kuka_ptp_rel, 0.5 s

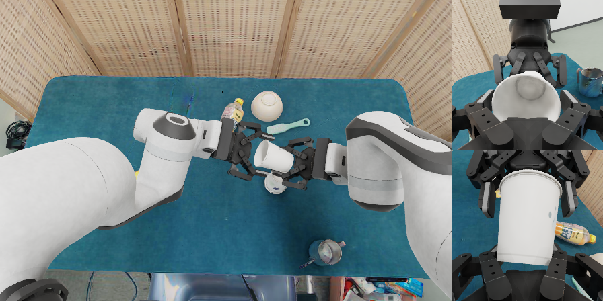R joints 18 1 -25 -145 78 123 162, 477 -145 181, 25 79 -56, 96 -16 21, 50. L joints -9 14 -9 -128 -87 116 107, 476 -115 222, -7 -94 -34, -97 15 -21, 85. Camera 214 -22 867, 39 3 -92, 4 -100 -1

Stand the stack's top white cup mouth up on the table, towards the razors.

R: PTP_REL {A1 0.11, A2 0.00, A3 -0.06, A4 0.00, A5 0.00, A6 0.00, A7 0.00}
R: GRIP(50.4)
L: PTP_REL {A1 -0.02, A2 0.07, A3 0.02, A4 0.04, A5 -0.01, A6 -0.01, A7 0.02}
L: GRIP(85.0)
